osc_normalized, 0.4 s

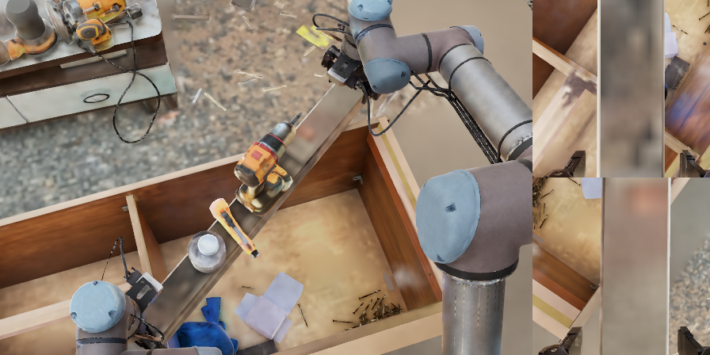R 754 -310 500, 4 -1 -100, 87 50 3, 87. L 410 308 478, 5 -1 -100, -87 -49 -3, 87. Camera 132 148 1641, 39 -16 -91, -37 -93 0

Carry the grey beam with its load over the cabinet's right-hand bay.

[0.018, 0.004, -0.015, 0.000, 0.000, 0.000, -0.99, 0.002, -0.008, -0.013, 0.000, 0.000, 0.000, -0.99]
